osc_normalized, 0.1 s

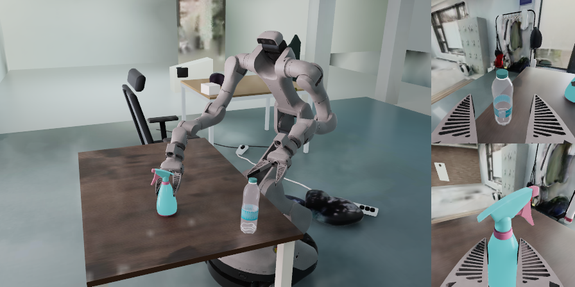R 735 99 99, 67 61 -43, 67 -74 0, 64. L 475 399 186, 93 19 -33, 19 -98 -3, 119. Base. Camera 1505 1319 838, -61 -71 -34, -76 65 0

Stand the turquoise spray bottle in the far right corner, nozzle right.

[0.000, 0.001, 0.002, 0.000, 0.000, 0.000, 0.08, 0.000, 0.001, 0.004, 0.000, 0.000, 0.000, -1.00, 0.000, 0.000, 0.000]
